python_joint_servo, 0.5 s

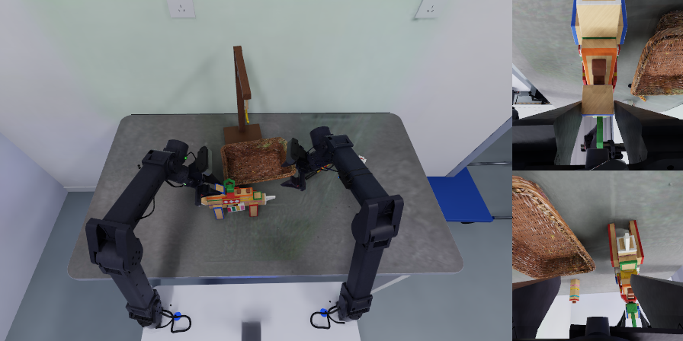R joints 10 115 103 -63 -38 -67, 411 -125 168, 7 69 -72, -99 13 3, 78. L joints -13 102 90 -61 45 69, 355 101 183, 3 -73 -69, 100 5 0, 31. Camera -92 -8 955, 56 -2 -83, -3 -100 1
right.servo_j([0.167, 2.015, 1.801, -1.107, -0.655, -1.168])
right.gripper.move(0.078)
left.servo_j([-0.219, 1.778, 1.569, -1.059, 0.787, 1.205])
left.gripper.move(0.031)

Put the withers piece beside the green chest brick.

left.servo_j([-0.219, 1.785, 1.552, -1.042, 0.777, 1.209])
left.gripper.move(0.000)
